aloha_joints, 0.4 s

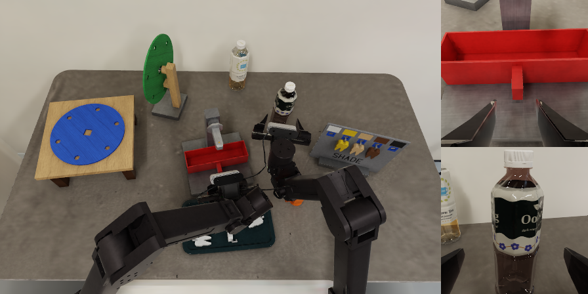R joints 21 120 56 61 32 2, 528 -199 126, 98 -19 -10, -19 -98 1, 91. L joints -59 121 77 -19 -56 -57, 352 -13 67, 82 20 -53, 22 -97 -3, 36. Camera 1 3 873, 50 -1 -87, 0 -100 1
[-1.034, 2.114, 1.350, -0.326, -0.972, -0.996, 0.39, 0.375, 2.103, 0.970, 1.070, 0.553, 0.035, 0.99]

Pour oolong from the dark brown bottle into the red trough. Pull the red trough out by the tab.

[-1.018, 2.122, 1.345, -0.289, -0.961, -0.974, 0.39, 0.360, 2.127, 1.010, 1.057, 0.541, 0.034, 1.00]
